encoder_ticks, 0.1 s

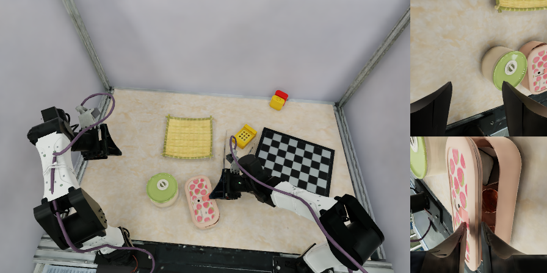R joints 40 92 45 1 -30 43, 212 16 78, 13 78 -61, 22 -62 -75, 16. L joints 32 89 84 -72 38 20, 288 379 199, 47 -42 -78, 1 -88 48, 61. Camera -81 45 943, 53 2 -85, 8 -100 2
2504,3096,2564,2065,1704,2540,16,2416,3063,3004,1231,2476,2280,61

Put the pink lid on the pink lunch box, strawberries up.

2505,3103,2570,2059,1707,2538,0,2416,3063,3004,1231,2476,2280,60
